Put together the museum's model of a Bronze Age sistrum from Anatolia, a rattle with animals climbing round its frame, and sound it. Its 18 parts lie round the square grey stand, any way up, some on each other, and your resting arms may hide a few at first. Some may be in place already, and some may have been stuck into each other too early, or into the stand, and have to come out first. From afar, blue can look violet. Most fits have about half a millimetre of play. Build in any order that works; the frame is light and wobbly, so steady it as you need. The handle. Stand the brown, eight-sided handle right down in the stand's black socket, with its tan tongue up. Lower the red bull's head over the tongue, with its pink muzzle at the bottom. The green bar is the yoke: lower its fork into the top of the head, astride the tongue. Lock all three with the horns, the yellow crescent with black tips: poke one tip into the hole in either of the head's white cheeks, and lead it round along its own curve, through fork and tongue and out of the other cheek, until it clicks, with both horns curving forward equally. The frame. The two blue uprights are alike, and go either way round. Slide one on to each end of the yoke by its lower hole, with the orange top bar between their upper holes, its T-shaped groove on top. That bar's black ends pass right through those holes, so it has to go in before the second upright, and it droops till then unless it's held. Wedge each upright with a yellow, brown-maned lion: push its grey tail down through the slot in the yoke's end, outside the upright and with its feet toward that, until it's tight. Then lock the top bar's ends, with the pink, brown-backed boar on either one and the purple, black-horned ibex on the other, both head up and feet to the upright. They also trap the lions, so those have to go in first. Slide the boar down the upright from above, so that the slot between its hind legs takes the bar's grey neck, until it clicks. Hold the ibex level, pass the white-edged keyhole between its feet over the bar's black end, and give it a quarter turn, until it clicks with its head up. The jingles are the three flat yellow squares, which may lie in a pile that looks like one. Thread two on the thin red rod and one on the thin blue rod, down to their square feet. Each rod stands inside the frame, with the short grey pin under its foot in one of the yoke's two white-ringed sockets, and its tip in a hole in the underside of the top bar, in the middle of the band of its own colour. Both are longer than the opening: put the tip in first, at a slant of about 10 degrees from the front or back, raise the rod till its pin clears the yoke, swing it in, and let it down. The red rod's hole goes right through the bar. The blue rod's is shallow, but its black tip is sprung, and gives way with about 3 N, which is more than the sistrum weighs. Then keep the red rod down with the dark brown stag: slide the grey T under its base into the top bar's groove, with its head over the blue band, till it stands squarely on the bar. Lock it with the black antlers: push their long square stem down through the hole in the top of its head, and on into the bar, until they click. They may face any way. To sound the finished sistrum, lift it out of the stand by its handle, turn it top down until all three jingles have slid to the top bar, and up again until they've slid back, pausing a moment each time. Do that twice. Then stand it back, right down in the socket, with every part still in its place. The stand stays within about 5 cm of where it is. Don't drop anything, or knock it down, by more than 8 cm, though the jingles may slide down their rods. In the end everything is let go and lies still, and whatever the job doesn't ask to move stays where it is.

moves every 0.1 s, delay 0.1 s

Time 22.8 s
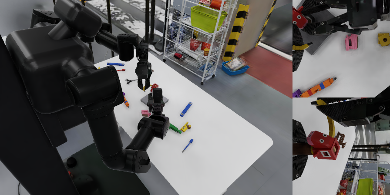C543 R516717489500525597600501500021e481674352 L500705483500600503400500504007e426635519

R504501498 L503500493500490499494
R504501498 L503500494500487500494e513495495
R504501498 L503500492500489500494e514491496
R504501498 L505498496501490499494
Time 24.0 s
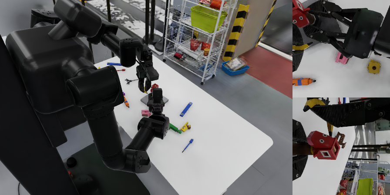C543 R516717489500525597600501500022e481674352 L500705478499600502407500464007e436633514

R504501498 L502499500
R504501498 L503500500
R504501498 L502500500
R504501498
R504501498
R504501498
R504501498
R504501498
R504501498
R503501498 L495500503
R501501498 L490500506
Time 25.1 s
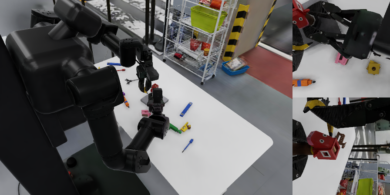C543 R516717489500525597600501500022e481674352 L501705478500600503407501464007e434633515

R501501498499501499520 L486500515499496495494
R501501498499501499520 L484500521498493489494
R501500499500500499517 L480501531495489482494
R497494503502499500507 L478501537494487476494
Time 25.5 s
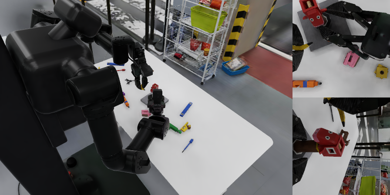C543 R518719488502528596600500498036e480674351 L496705486513599502410512458007e421636519

R497493503 L476501537494486477494
R497492504 L477501531493487479494
R497492496 L484501522495491485494
R498492488 L486502517497493492494
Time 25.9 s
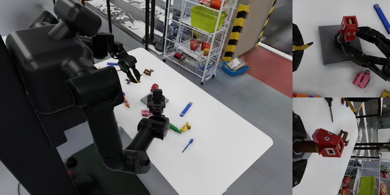C543 R517718488502527596600499498040e481674350 L490705500544590500427535441007e387645521

R501493472499498499500 L494500507498497496494
R504492461497497499500 L496500503
R517497451489489495494
R526500447482481492494
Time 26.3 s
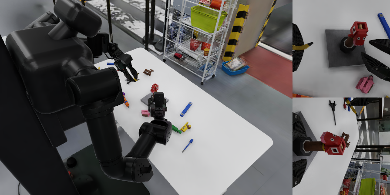C543 R518717475497531595600498504039e484669340 L487705503549587500432538437007e378646519

R540498445479478489495
R540499445478475489500
R541503444477474488500e544468502
R540505443476475488500e537473509
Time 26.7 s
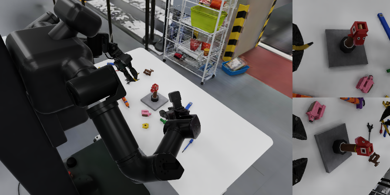C543 R531717451473560575591492540035e503655333 L487705503549587499432538437007e378646519

R536504448478477490500
R535503452480479490500
R525504466485485493500
R516502479491491496500
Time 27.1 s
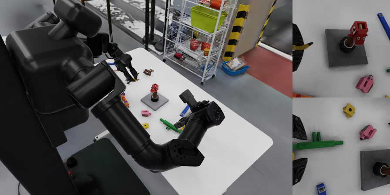C543 R545719430464583542572497569034e515646337 L487705503549587499432538437007e378646519

R505502490496495499500
R501501497
hold
hold
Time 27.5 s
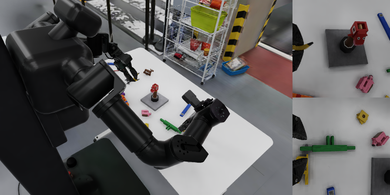C543 R548719426464586535568499573034e518645339 L487705503549587499432538437007e378646519

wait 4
R497507503
R494513506
R490520509
R488524510
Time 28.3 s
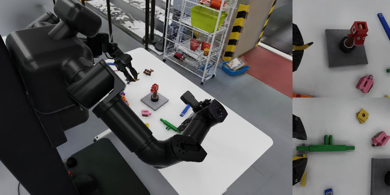C543 R547723428463586534567499574034e517646341 L487705503549587499432538437007e378646519

R488521508
R492515505
R496511503
R496509502
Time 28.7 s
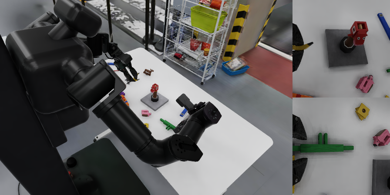C543 R543730431463586534567499574034e516649344 L487705503549587499432538437007e378646519

R497505501
R499502500
R500501499499501500465
R500501499499501500465
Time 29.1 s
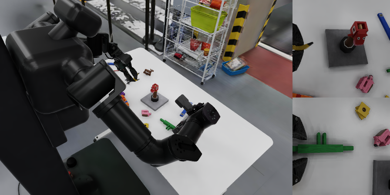C543 R543732431463586534568500574029e516650344 L487705503549587499432538437007e378646519

R499501500500500500476
R499501500500500500485
R500501500500500500485
R500501500500500500485
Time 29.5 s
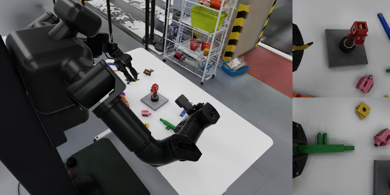C543 R542732431463587534568500574016e516650344 L487705503549587499432538437007e378646519

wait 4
R502494498
R504488496
R502473499502500498490
R498462504504500496490
R486455514513500488490
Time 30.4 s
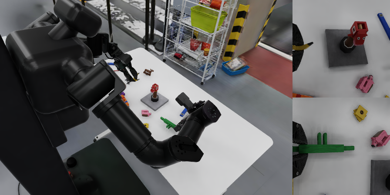C543 R543725431465587535568498573016e515647339 L487705503549587499432538437007e378646519

R475454521520500481490
R463453524524499478490
R460453528526499476490
R463459532526498475490
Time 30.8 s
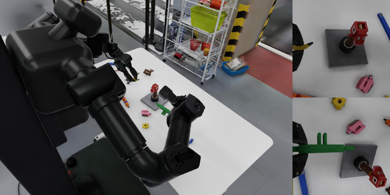C543 R534707441491578561563457565016e510639323 L487705503549587499432538437007e378646519

R468463539527498474490e478508485
R477473543527499476490e474531500
R482479547526499478490
R490487550525500478490
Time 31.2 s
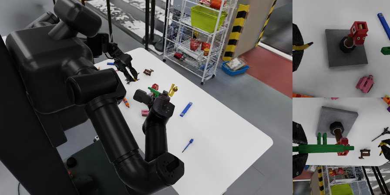C543 R525692458515546587536415539016e501643319 L487705503549587499432538437007e378646519

R495489554525500478490
R498497547521500481490
R500502540518500484490
R501510523510500491490
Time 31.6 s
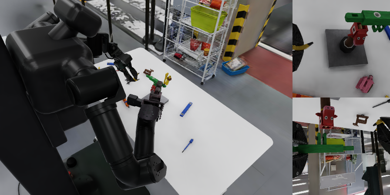C543 R523687478524507597506400506016e493661331 L487705503549587499432538437007e378646519

R501516510502500497490
R502508503
hold
R501498501
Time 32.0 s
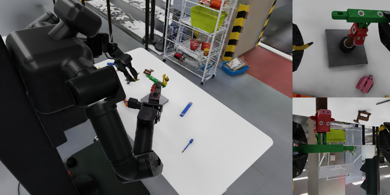C543 R523692483525501597501400501016e491666338 L487705503549587499432538437007e378646519

R501498501
R500498501
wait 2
R500500500
R499501500501500500490
R499503500
R499505499
R500505499
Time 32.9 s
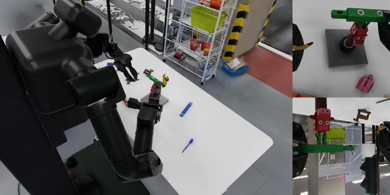C543 R523692483524500597501400500016e491666339 L487705503549587499432538437007e378646519

R500504500
R499505500
R499505500
R500504499
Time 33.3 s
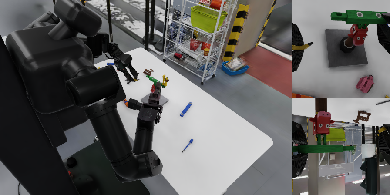C543 R523693483524500597501400500016e491666339 L487705503549587499432538437007e378646519

hold
hold
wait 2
R500503500
R500504500
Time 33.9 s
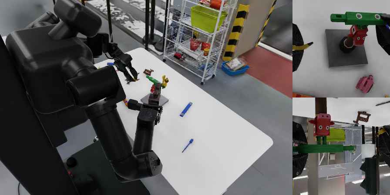C543 R523694483524500597501400500016e491666339 L487705503549587499432538437007e378646519

R500504500
R499503500
R499504500
R499505501
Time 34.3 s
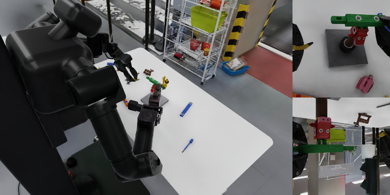C543 R523696482524500597501400500016e491666339 L487705503549587499432538437007e378646519

R500505501
R500504500
R499504500
R499505500
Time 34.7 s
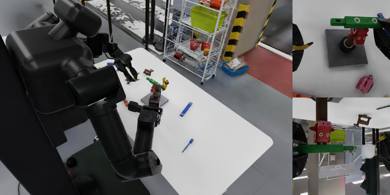C543 R523698482524500597501400500016e491667340 L487705503549587499432538437007e378646519

R499503501
hold
hold
hold
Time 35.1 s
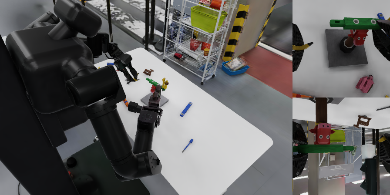C543 R523698483524500597501400500016e490667340 L487705503549587499432538437007e380646519

hold
R500501500500500500514 L498500493501501503494
R500501500500500500512 L496500486501502505494
R500501500500500500510 L496499471501504509494
L493500464502505512494
L498498466502506510494
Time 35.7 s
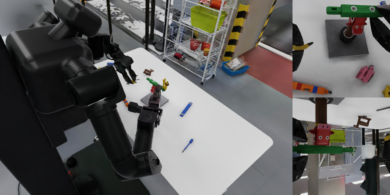C543 R523698483524500597501400500026e490667340 L484705494537593500425529440007e389645521

L499499476502505508494
R498499493 L503499481503504508494
R496499486 L504500482503504509494
R494501474500500502500 L516498482504505513494e558494490
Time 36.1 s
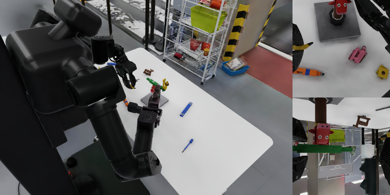C543 R522698481524500597501400500026e490666339 L483705486526597500419522445007e406642521

R494501467500500504500 L525500482504506517494
R495506477501499515517 L537501487504506517494
R497508490503498524517 L545497495505505514494
R501509498504497531513 L536497498504502508494
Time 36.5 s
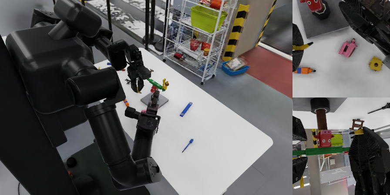C543 R519700472522502598517401498034e490662331 L493705478503600502412504453007e429638515

R502513501503496535505 L526498499502501503494e527484488
R504512503504496536500 L511500499e514486496
R503513503504496536500 L506497502
R503515503504496536500
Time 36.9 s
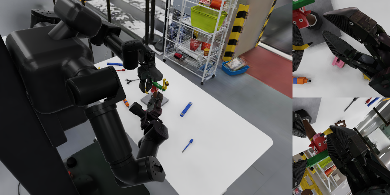C543 R518705473513505599565424495043e492663334 L502705477498600504411500454007e440633511

R501515504504496537500
R500516504504496537500
R499515503504496536500
R499513508503497530500 Le504492501
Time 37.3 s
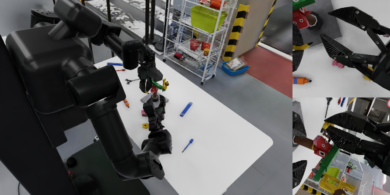C543 R517710474504503600595470497043e491667342 L502705477498600505411500455007e440632511

R499511514502497524500 Le504492501
R499505525502498514500 L501497501
R500503531501500506500
R499500528 L499502499
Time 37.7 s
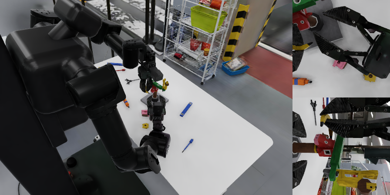C543 R517713482500500600600499500043e489671351 L502704478498600505411500455007e441631511

R500501521
R501502510
R500501503
R500502499
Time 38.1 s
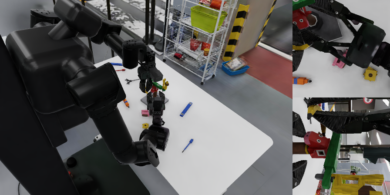C543 R517713489500499600600500500043e489672358 L502705477498600505411500454007e441631511

hold
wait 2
R499501499501500501500
R499500499501500501460
R500500500500501500460
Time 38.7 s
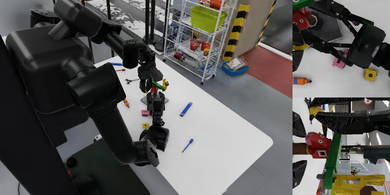C543 R517713489500499600600500500038e489673358 L502705478498600505411500454007e441630511

R500499500500500500467
R500499500501500500479
R500499500501500500479
R500500500500500500479
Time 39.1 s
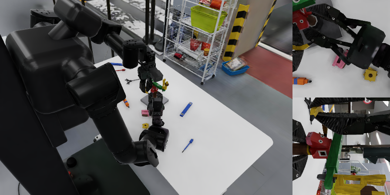C543 R517713489500499600600501500021e489673358 L502705478498600505411500454007e441630511

hold
hold
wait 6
L500499500501501501494
L500499499502503502494
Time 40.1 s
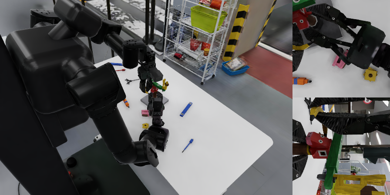C543 R517713489500499600600501500022e489673358 L502705477497600505411500455007e441630511

L499500502502509502494
L498500505501514501494
L498500507500517501494
L499499507500517501494
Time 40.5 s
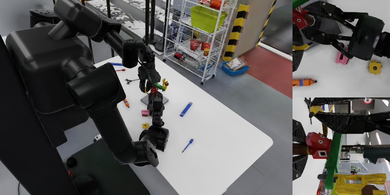C543 R517713489500499600600501500022e489673358 L502705478496600507405499469007e440628513

L499499505500510500494
L499500504500511500494e495489508
L499500505500515500494e493487510
L499499504500511500494
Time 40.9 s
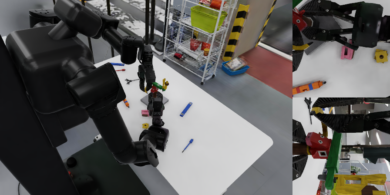C543 R517713489500499600600501500022e489673358 L502705480498600507401499488007e437625516

L498500503500508501494
L499500503500510501494
L499500502500506500494
hold
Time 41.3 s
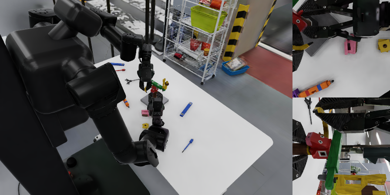C543 R517713489500499600600501500022e489673358 L502705481499600508400498501007e435623519

hold
hold
hold
R500499501 L500500498500499500494
L501500496500497500494
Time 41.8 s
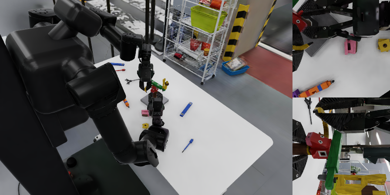C543 R517713489500499600600501500022e489673358 L502705481499600508400499501007e434623519

L501501496
L501501497500501500494
L501501499499508500494
L501500501499514500494
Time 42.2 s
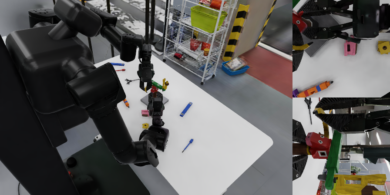C543 R517713489500499600600501500022e489673358 L502705481499600508400499501007e435623519

L500500502500512500494
L500500502500511501494
L501500502499514501494
L501500501499512500494
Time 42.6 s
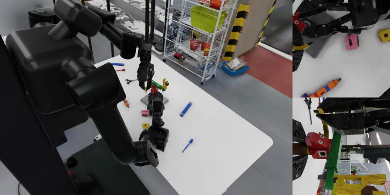C543 R517713489500499600600501500022e489673358 L502705483500600508403498522007e432621521

L501500502500511500494
L502500502500513500494
L502500501499512500494
L502500501499510501494
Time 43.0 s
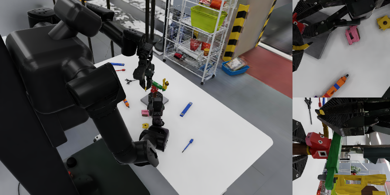C543 R517713489500499600600501500022e489673358 L503705484501600508407498536007e431619522

L501500501499510501494
L501500500500505500494
hold
hold
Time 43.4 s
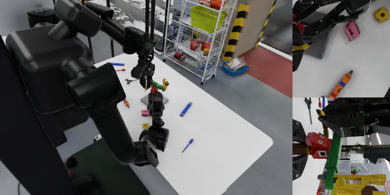C543 R517713489500499600600501500022e489673358 L503705485501600507411498545007e431618523

hold
hold
R499499501 L500500498500501501494
L501500498501501503494
L501500499501504503494
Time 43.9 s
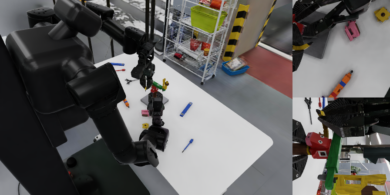C543 R517713489500499600600501500022e489673358 L503704485500600508411497545007e431617523

L502500500501508502494
L502500501500511501494
L502500501500514501494
L503501500499510500494
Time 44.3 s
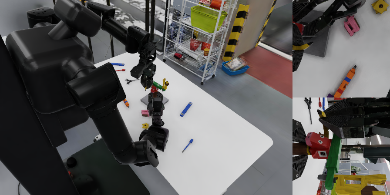C543 R517713489500499600600501500022e489673358 L504704486499600510418494556007e433616522

L503501500499510500494
L503500501499513501494
L503500500500509500494
L503501499499507500494
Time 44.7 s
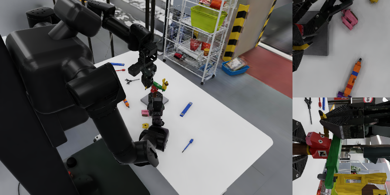C543 R517713489500499600600501500022e489673358 L504704487499600509427493568007e434614521

L503501499499508500494
L502500499499504500494
Le499504500
hold
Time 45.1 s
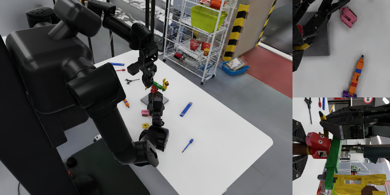C543 R517713489501499600600501499022e489673358 L505704487500600509433493574007e435614521

hold
hold
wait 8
L500500499500501500514
R500499500 L500500499500501500512
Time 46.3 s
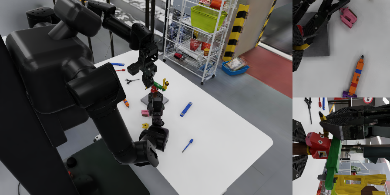C543 R517713489501499600600501499022e489673358 L505704487500600509433494574008e435614521

L500500500500500500509
L500499504
L500500504
L500500503
